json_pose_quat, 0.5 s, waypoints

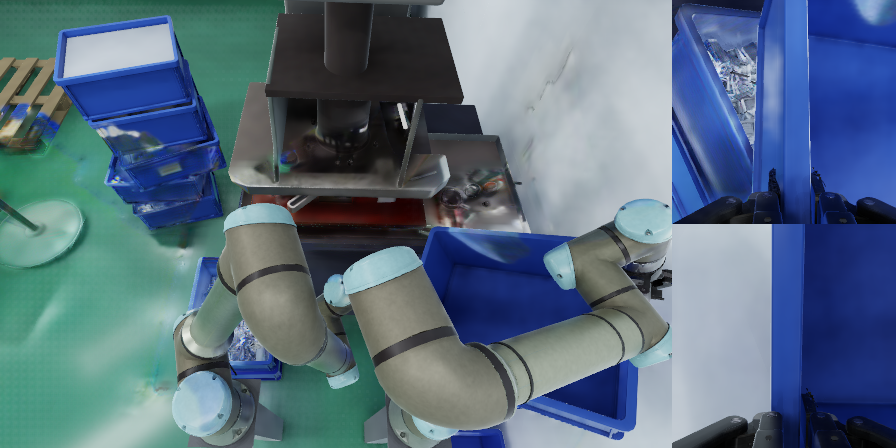R 237 -695 205, -1 -55 -84, 37 77 -51, 14. L 270 -261 -61, 10 -75 -65, -36 -64 68, 21. Camera -85 -12 935, 54 -2 -84, 1 -100 3
{"right": {"position": [0.237, -0.695, 0.205], "rotation": [0.047, 0.184, 0.940, -0.282], "gripper": 0.014}, "left": {"position": [0.270, -0.261, -0.061], "rotation": [0.399, 0.897, -0.144, 0.122], "gripper": 0.021}}

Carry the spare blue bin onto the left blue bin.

{"right": {"position": [0.267, -0.684, 0.196], "rotation": [0.041, 0.151, 0.948, -0.277], "gripper": 0.000}, "left": {"position": [0.264, -0.247, -0.065], "rotation": [0.396, 0.904, -0.109, 0.118], "gripper": 0.000}}
